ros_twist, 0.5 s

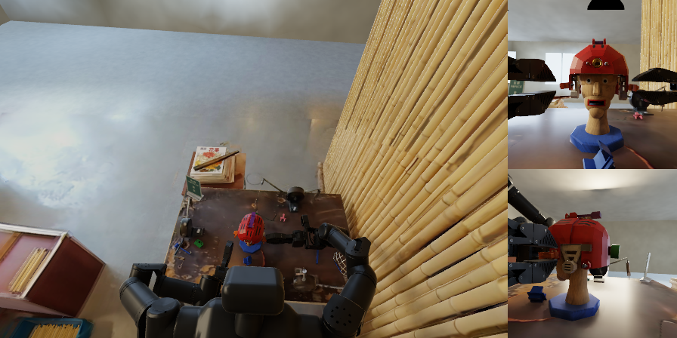R 437 -74 127, -4 100 1, 0 1 -100, 20. L 400 112 122, 99 -14 0, 0 -3 -100, 16. Camera -99 -3 1261, 66 1 -75, 5 -100 2

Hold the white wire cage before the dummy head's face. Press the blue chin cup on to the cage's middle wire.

right_twist: {linear: {x: 0.000, y: -0.044, z: 0.001}, angular: {x: 0.00, y: 0.00, z: 0.00}}
right_gripper: {position: 0.020}
left_twist: {linear: {x: 0.000, y: 0.000, z: 0.000}, angular: {x: 0.00, y: 0.00, z: 0.00}}
left_gripper: {position: 0.016}
